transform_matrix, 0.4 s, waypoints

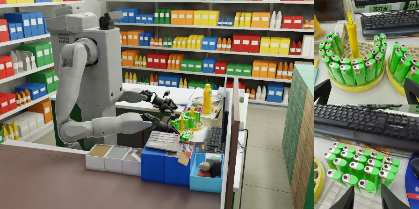R 565 -62 80, 82 33 -47, 37 -93 0, 33. L 445 238 119, 93 -1 -36, -2 -100 -2, 89. Camera 1004 -1660 877, -32 88 -34, 94 34 0
right matrix: 0.432 0.374 0.821 0.565 0.178 -0.927 0.329 -0.062 0.884 0.004 -0.467 0.080; gripper: 0.033
left matrix: 0.364 -0.016 0.931 0.445 -0.021 -1.000 -0.009 0.238 0.931 -0.016 -0.364 0.119; gripper: 0.089

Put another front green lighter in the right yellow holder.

right matrix: 0.429 0.374 0.822 0.567 0.176 -0.927 0.330 -0.060 0.886 0.004 -0.463 0.077; gripper: 0.027
